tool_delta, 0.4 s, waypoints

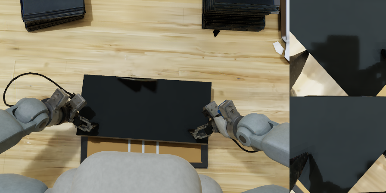R 193 1378 184, -42 89 19, 77 24 59, 101. L -200 1378 209, 45 89 13, 68 -24 -69, 101. Camera 1443, 0 98 20, 100 0 0

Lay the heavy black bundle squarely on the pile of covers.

R496441493507507500500 L492566496491506503499
